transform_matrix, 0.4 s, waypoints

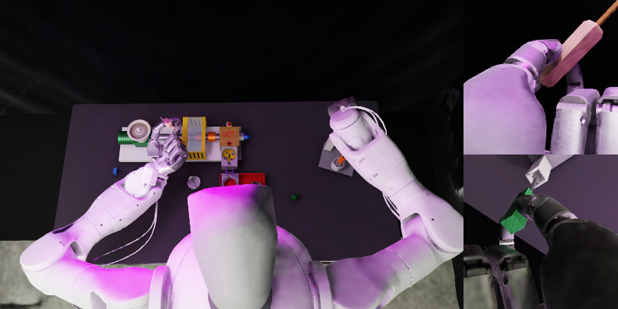R 505 -355 196, 0 -42 -91, -99 12 -6, 12, tips -45 -84 197, -44 -104 196, -28 -77 98, -6 -78 91, 12 -85 82. L 468 185 338, 41 -5 91, 30 -93 -19, 12, tips -43 86 192, -44 107 193, -26 79 99, -6 81 93, 13 87 83. Camera 22 17 1262, 35 -1 -94, -3 -100 0
right matrix: -0.133 -0.991 0.004 0.505 -0.902 0.119 -0.415 -0.355 0.411 -0.059 -0.910 0.196; gripper: 0.012; thumb: -0.045 -0.084 0.197; index: -0.044 -0.104 0.196; middle: -0.028 -0.077 0.098; ring: -0.006 -0.078 0.091; little: 0.012 -0.085 0.082
left matrix: -0.862 0.303 0.405 0.468 -0.354 -0.934 -0.053 0.185 0.362 -0.189 0.913 0.338; gripper: 0.012; thumb: -0.043 0.086 0.192; index: -0.044 0.107 0.193; middle: -0.026 0.079 0.099; ring: -0.006 0.081 0.093; little: 0.013 0.087 0.083

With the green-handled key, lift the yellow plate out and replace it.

right matrix: 0.155 -0.969 0.192 0.539 -0.945 -0.202 -0.257 -0.235 0.288 -0.141 -0.947 0.194; gripper: 0.000; thumb: -0.045 -0.083 0.197; index: -0.044 -0.103 0.196
left matrix: -0.862 0.304 0.405 0.467 -0.354 -0.934 -0.053 0.185 0.362 -0.189 0.913 0.338; gripper: 0.000; thumb: -0.043 0.086 0.193
